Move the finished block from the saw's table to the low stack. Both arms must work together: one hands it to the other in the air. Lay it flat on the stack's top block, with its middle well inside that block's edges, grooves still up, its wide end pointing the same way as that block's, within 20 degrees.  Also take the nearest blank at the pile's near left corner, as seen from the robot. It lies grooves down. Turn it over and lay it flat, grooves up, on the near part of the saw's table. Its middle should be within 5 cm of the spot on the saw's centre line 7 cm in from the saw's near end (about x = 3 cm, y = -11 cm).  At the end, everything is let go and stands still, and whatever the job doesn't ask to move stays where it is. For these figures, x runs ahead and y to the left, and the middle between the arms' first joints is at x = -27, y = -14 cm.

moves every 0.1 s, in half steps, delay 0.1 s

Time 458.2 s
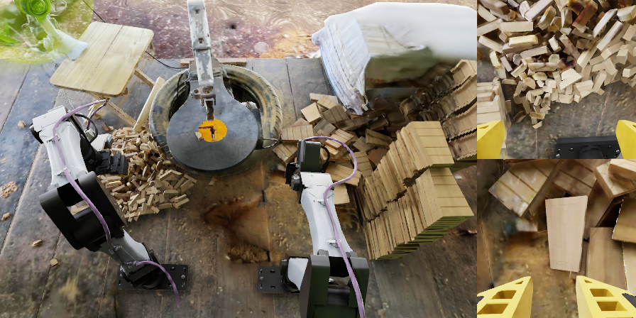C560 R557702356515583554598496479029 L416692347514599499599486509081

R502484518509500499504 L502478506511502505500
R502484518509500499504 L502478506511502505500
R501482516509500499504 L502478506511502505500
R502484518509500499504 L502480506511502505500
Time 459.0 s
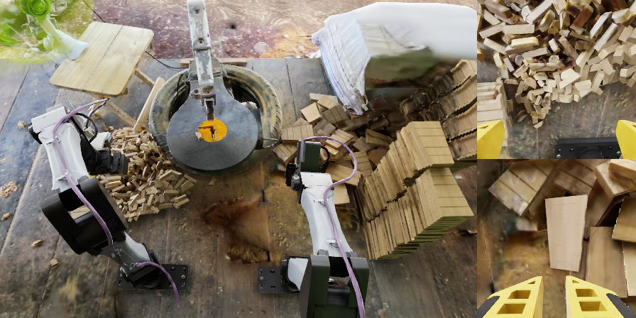C560 R557702355515583554598496479012 L416690347512599503599488508081

R499482517510498501504 L499498506
R501482519510500501504 L497498507
R501482519510500501504 L497498507
R501482519510498501504 L497498507
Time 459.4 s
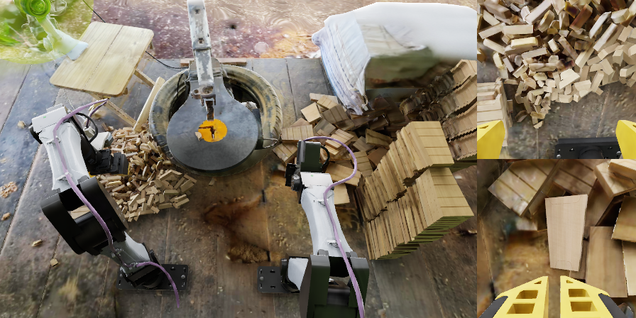C560 R557702355515583554598496479004 L416690347512599503599488508081

R501482519510498501504 L497498507
R501482519510498501504 L497498507
R499482520510498501500 L497498507
R499482520510498501500 L497498507
R500492522508500494540 L497498507
R501504523508502487540 L497498507
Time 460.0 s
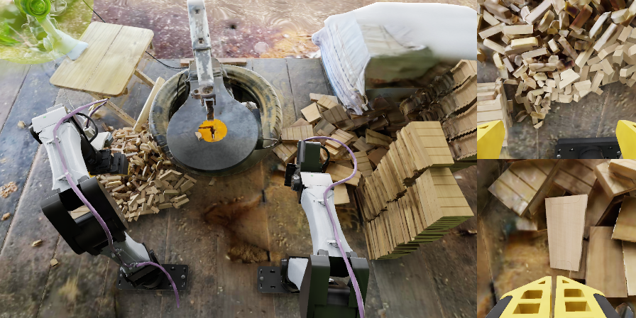C560 R557702355515583554598496479008 L416690347512599503599488507081

R505524528507506474540 L499498506
R508546533504510463531 L499498506
R512562533503514457523 L499498503
R519560535506520455508
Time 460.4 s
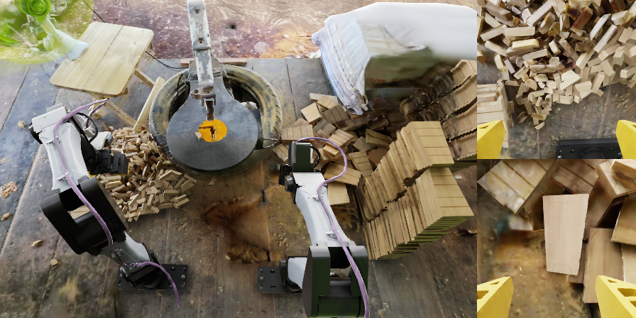C560 R556706356522582553597487480061 L416690347512599503599488507081

R521530534512518468500
R523520535517516474500
R524516532518514481500
R521524527515512483500
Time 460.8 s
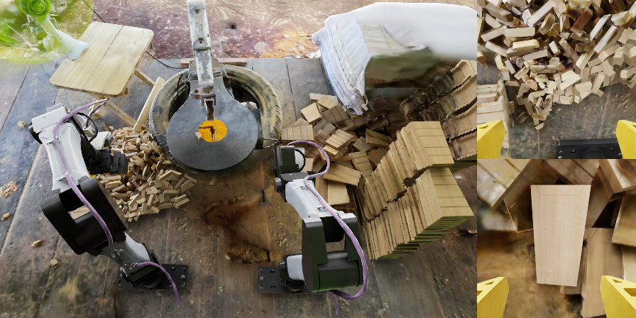C560 R558715359539578548592468476069 L416690347511599504599488507081

R516528520511508488500
R514520522512506492500
R512514521514504496500
R513512520512504497500
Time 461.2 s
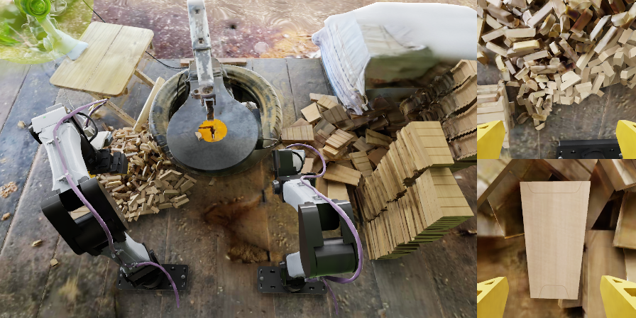C560 R560720360544576548590465474069 L416690347511599504599488507081

R511514517509504496500
R514514514507504496500
R516518513507502496500
R516514509505502497500
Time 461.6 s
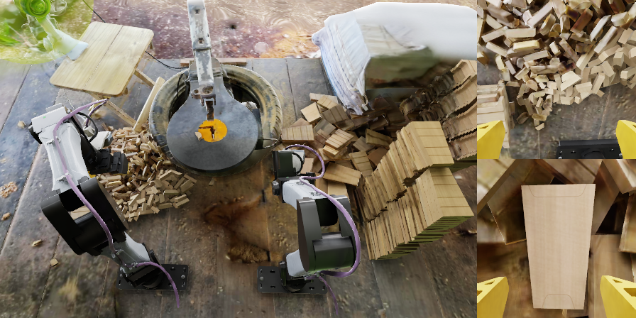C560 R560722361544575550590465472069 L416690347511599504599488507081

R513510508505502497500
R508504512505502497500
R505504511505502497500
R506506508
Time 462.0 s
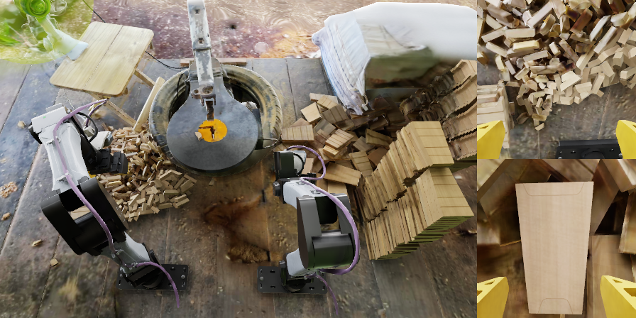C560 R561722361545574550589465472069 L416690347511599504599488507081

R506504508
R507502510505502497500
R506504508
R507504510505502497500
R506504508
R506504508
R506504508
R506504508
R506504508
R506504508
R506502506
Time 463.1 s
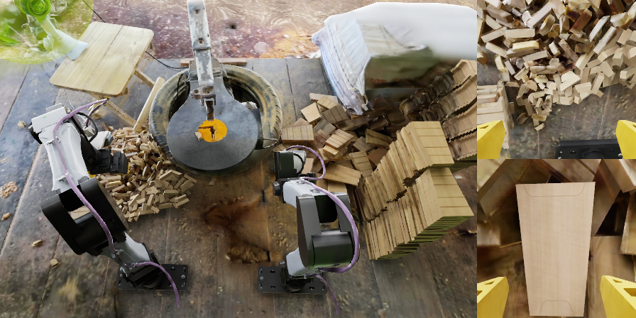C560 R561723362545574550589465472069 L416690347512599504599488507081

R505500504
R504500502
hold
hold
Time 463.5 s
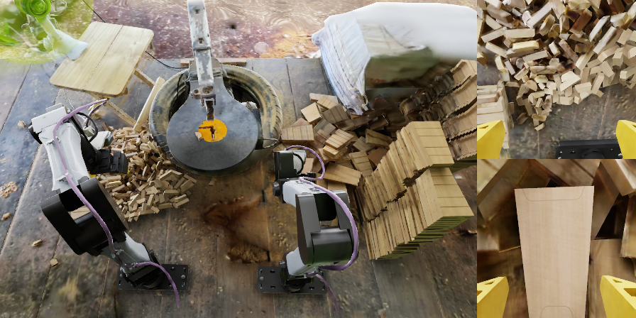C560 R562723362546573551589465471069 L416690347512599504599488507081

hold
hold
hold
R502502492
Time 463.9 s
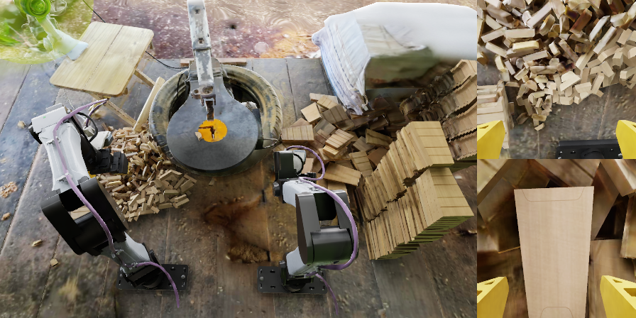C560 R562723362546573551589464471069 L416690347512599504599488507081

R499502488
R500502486
R497496492
R497490499
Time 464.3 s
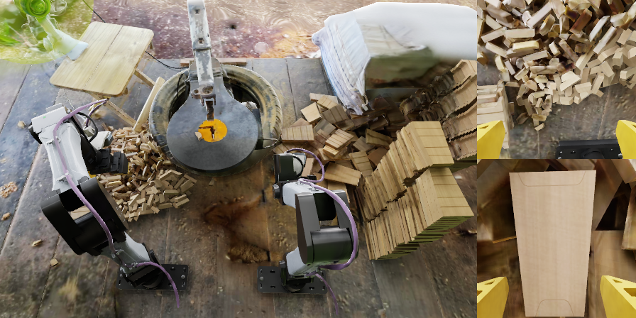C560 R562725360547573549588463471069 L416690347512599504599488507081

R496486505506500501500
R496486505506500501500
R496486505506500501500
R496486505506500501500
R496486505506500501500
R496486505506500501500
R498488504
R499492503
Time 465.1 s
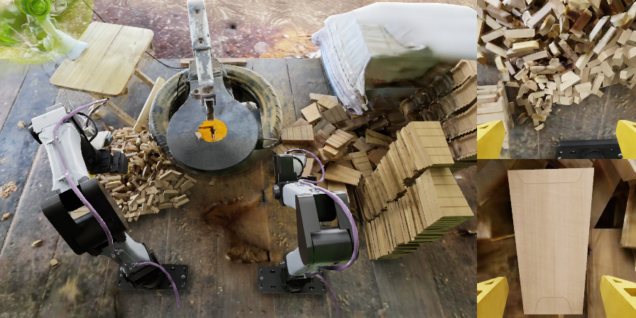C560 R562724360547573550588463471069 L416690347512599504599488507081

R499494503
R498496501
R498496501
R498496501
R498496501
R498496501
R498496501
R500496500
hold
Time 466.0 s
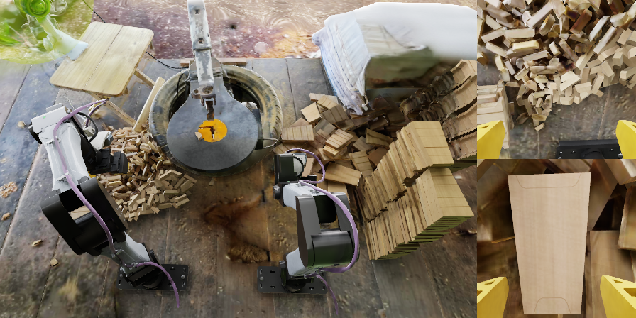C560 R562724360547573550588463470069 L416690347512599504599488507081

hold
hold
R503506501
R506512501
R506516501
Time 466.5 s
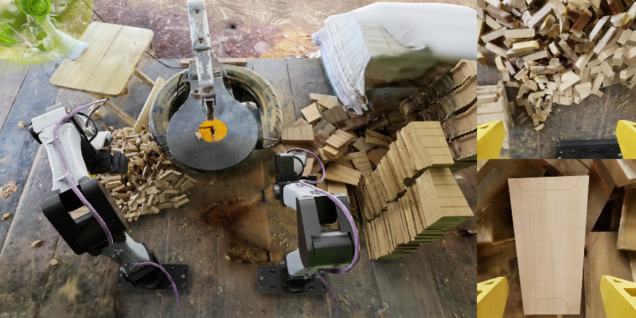C560 R562723360547572551588464470069 L416690347512599504599488507081

R507520503
R508526502
R511530502
R510534501494498502500
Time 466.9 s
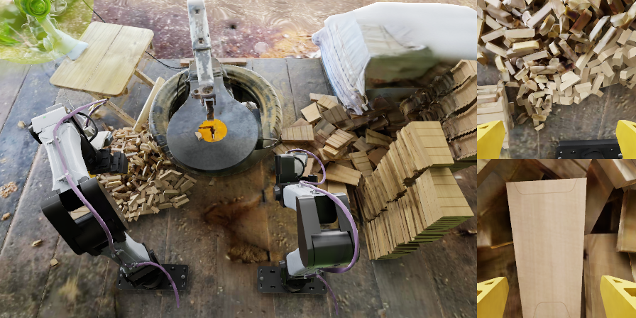C560 R563724361547571552588465469069 L416690347512599504599488507081

R508532502494496502500
R504528502496496501500
R499524503495494503500
R498522501495494503500
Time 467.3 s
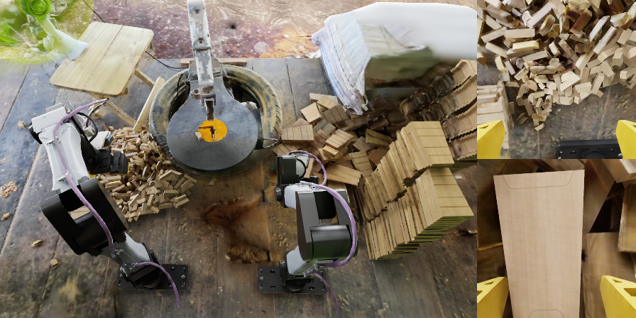C560 R565726361548571552588464468069 L416690347512599504599488507081

R498520501495494503500
R497520499494496502500
R497520499492496503500
R497520499492496503500
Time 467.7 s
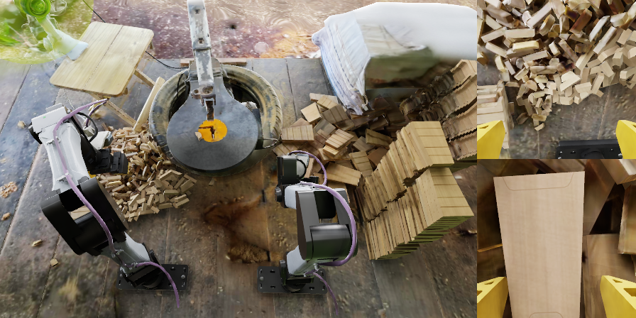C560 R565726361548570552588464468069 L416690347512599504599488507081

R497522499492496503500
R497520499492496503500
R497520499492496503500
R497520499492496503500
R497520499492496503500
R497520499492496503500
R497516499495496503500
R500500500500500500500
R500500500
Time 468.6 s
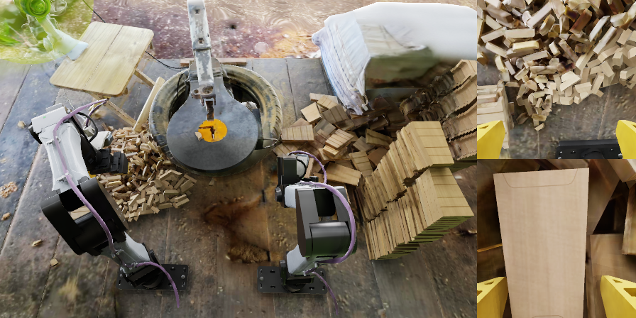C560 R565727361548571552588464468069 L416690347512599504599488507081

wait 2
R500500500500500500494
R500500500500500500494
R500500500500500500488
R500500500500500500488
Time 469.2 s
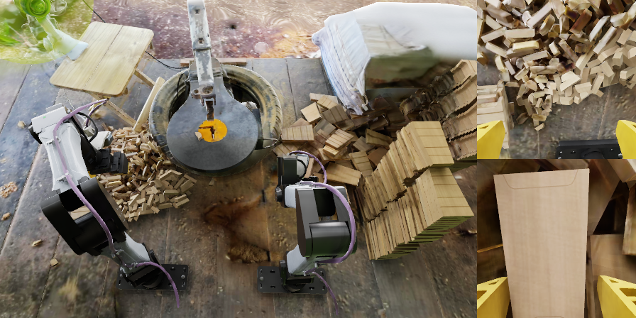C560 R565727361547571552588464468062 L416690347512599504599488507081

R500500500500500500488
R500500500500500500488
R500500500500500500488
R500500500500500500488
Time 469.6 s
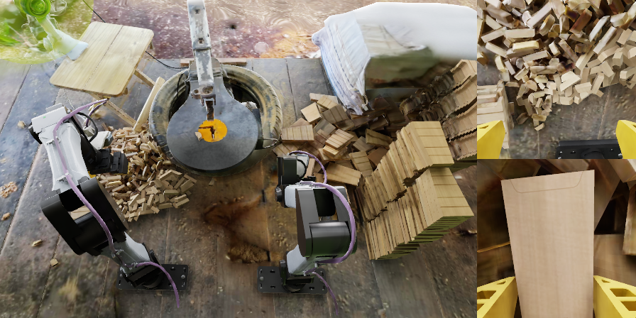C560 R565727361547571552588464468053 L416690347512599504599488507081

R500500500500500500494
R500500500500500500494
R500500500500500500494
R500500500500500500504
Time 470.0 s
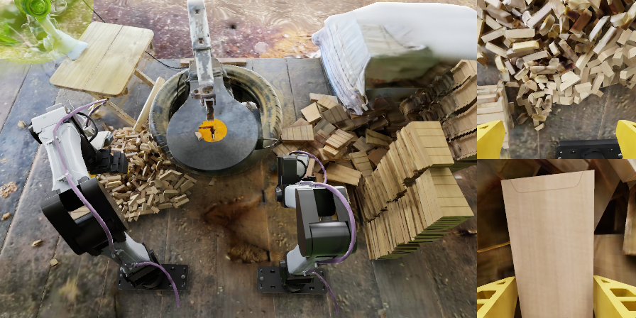C560 R565727361547571552588464468053 L416690347512599504599488507081

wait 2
R499488498 L508492509503500498500
R498474497 L518482517508502494500
R495446496501500502500 L546460536520504487500
R492416498503502505500 L570436554530506480500
R490396521514502514500 L591412564540508473500
R489396534522504526500 L603400564541510468500
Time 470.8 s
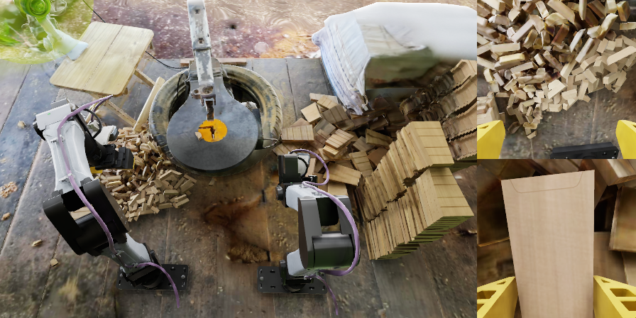C560 R565721361547571552588465469053 L422686352517598512598483501081

R490410538526506535500 L612396552539510462500
R494418538529506543500 L618394543535512459500
R493408543534504547500 L621392530533514456500
R489394548540502548500 L622386520532516454500
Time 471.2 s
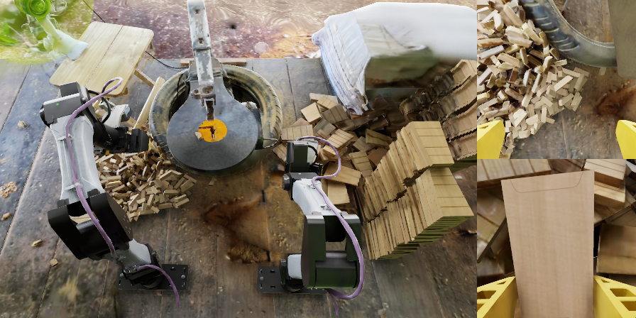C560 R565709366538571559591481463053 L438672361532590529595470488081

R487376549542500549500 L620382506529518454500
R486368548545498549500 L620380499528520452500
R488358539545496549500 L615378492525522452500
R486352533547494548500 L612376487523522451500
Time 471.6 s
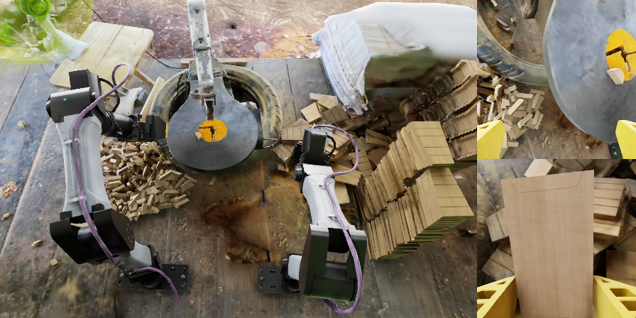C560 R566695373525567570591507460053 L455657362552577537585456473081

R484340523548490547500 L605368488517522450500
R482330517550486546500 L603364489514522449500
R467332515551484543500 L598362485509524448500
R452338518554482541500 L596374486500528447500
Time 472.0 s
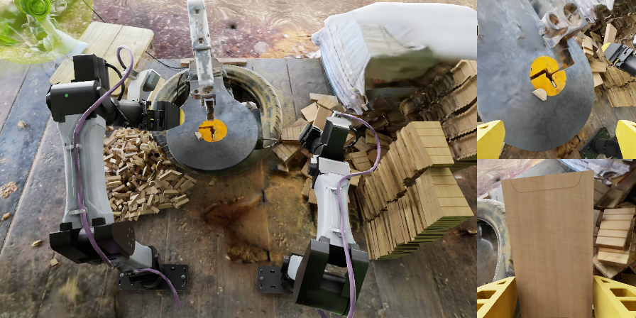C560 R568679376514557581588530463053 L468640361568562539573446458081

R429368523551482536500 L582398486492528452500
R421386529550484531500 L573414483488526457500
R420390535551486526500 L562424478487524463500
R410392531554486526500 L559440480489520469500
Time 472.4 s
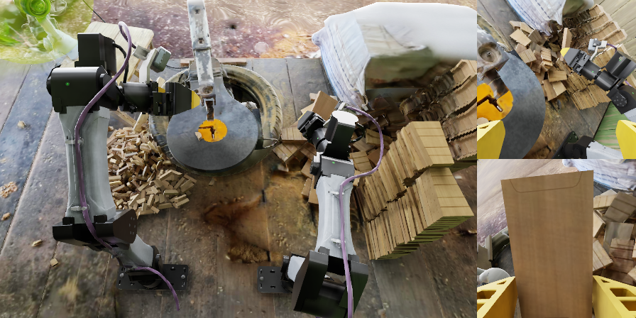C560 R561664380501542591582552475053 L482620358585543531553435446081

R410396524552486528500 L557454484489518473500
R422408516548490525500 L549470494490514478500
R425402510549492530500 L537478504496508483500
R425398502550492531500 L529488512499504488500
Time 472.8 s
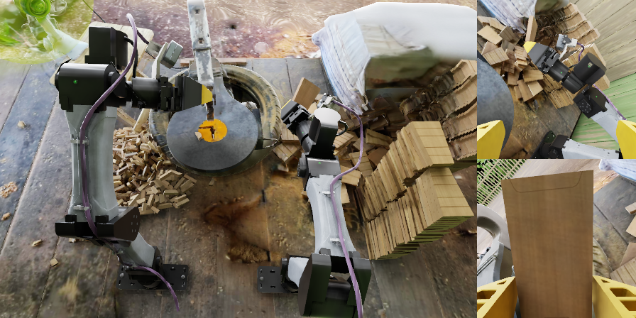C560 R547657385489527596576564491053 L490615354591535521541427446081

R437406499546494529500 L521488510502502492500
R434402491547492531500 L514484507507502493500
R434398484548492535500 L507484507508502494500
R443406483543492532500 L506486506507502496500
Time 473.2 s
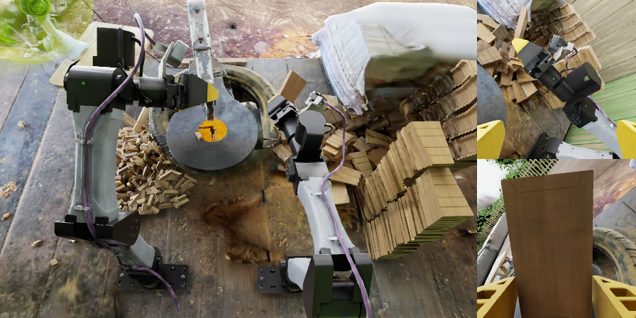C560 R538653386483515597569572501053 L493615355592534520539424448081

R442402474543490536500 L506488506507502496500
R440400468544488540500 L506488506507502496500
R450412469538490535500 L506488506507502496500
R448408458538486539500 L505488504507502496500
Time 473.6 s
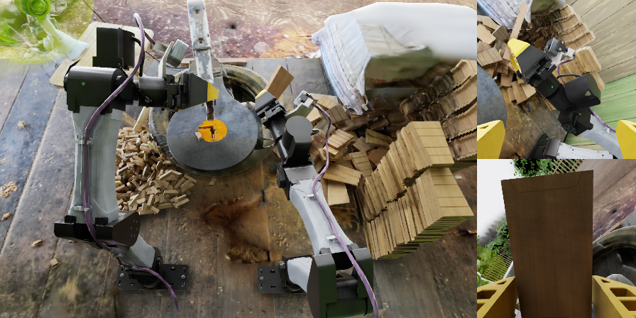C560 R526646384475498597556581516053 L493615355592533520539424447081

R449404452540486545500 L507488503505502497500
R458418456534488537500 L507488503505504497500
R457412447535484542500 L507488503505504497500
R459408443536484546500 L505488504505502497500
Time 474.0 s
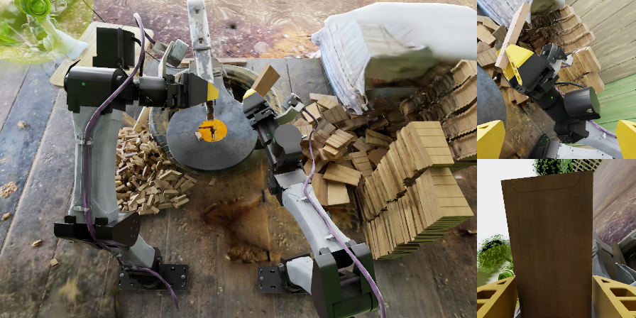C560 R518641381469486594543586527053 L493615355592533521539424447081

R450408430537478552500 L505488504505502497500
R449406421537474555500 L505488504505502497500
R460408416535474556500 L505488504505504497500
R468408413535474559500 L505488504505504497500
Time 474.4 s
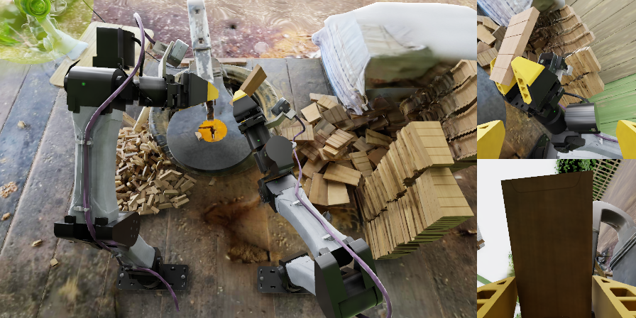C560 R508635374464470588521589539053 L493615355592533521539424448081

R476412410532472558500 L505488504505502497500
R485418414528474556500 L505492504505502497500
R496428426525478548500 L505494504505504497500
R503436433522480543500 L505494504505504497500
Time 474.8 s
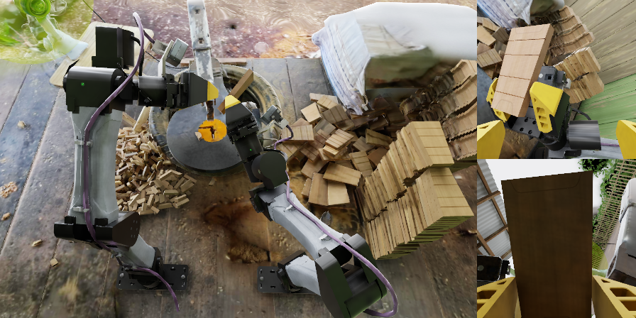C560 R501629366461455580497588548053 L493614355592533521539425447081

R506442438520482537500 L505494504
R504450442517484532500 L505494504
R505454446515484529500 L505494504
R505458451513486527500 L505494504
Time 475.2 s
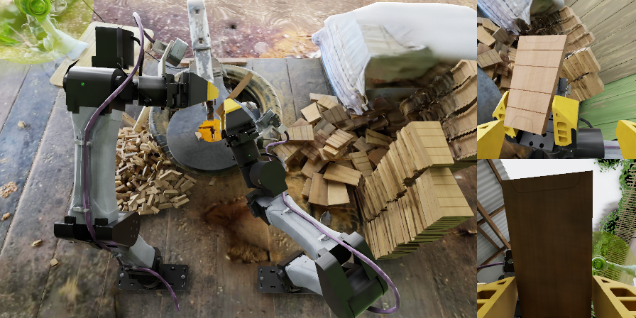C560 R500625360462446575482584551053 L493614355592533521539425447081

R509460456513490523500 L505494504
R509464456512490521500 L505494504
R507466457512488521500 L503496505
R507466457512488521500 L503498505
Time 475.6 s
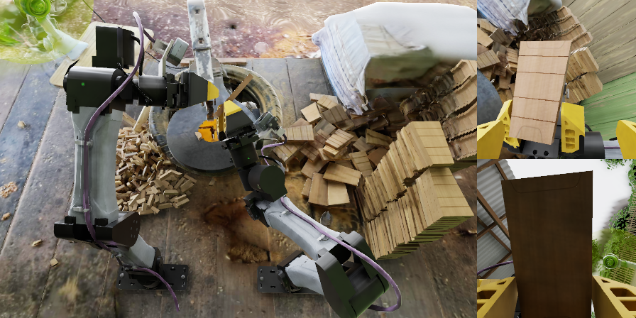C560 R499623358464442573475582552053 L493613355593532520537425446081

R509466460512490518500 L502500506
R510470464510492515500 L502500506
R510474469509494513500 L501502504
R508476473508494512500 L501502504
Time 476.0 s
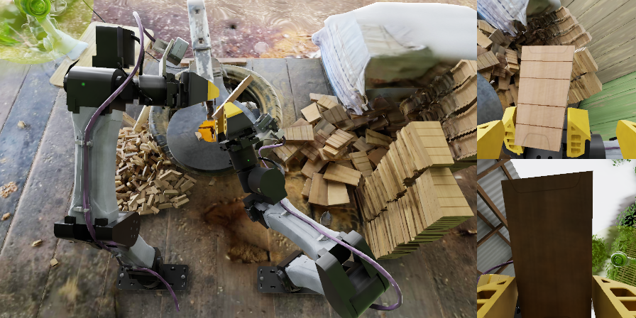C560 R499622356464440572470580552053 L493613355593531520537425445081

R508476473509494511500 L501502504
R508476473508494509500 L501502504
R508478473508494509500 L501502504
R507478474508494509500 L501502504
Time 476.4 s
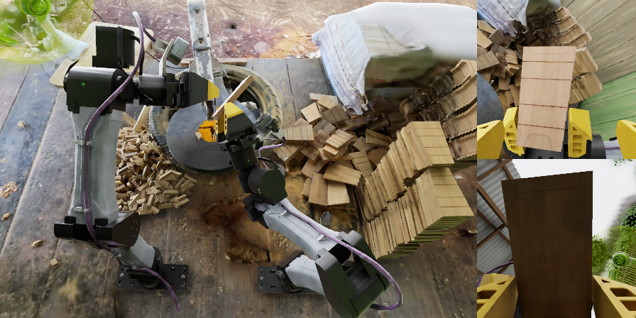C560 R499622356465439571469579553053 L493613355593531520537425445081

R507478474508494509500 L501502504
R507478474508494509500 L501502504
R507478474507494507500 L501502504
R507480474507494507500 L501502504
R506480477507494507500 L501502504
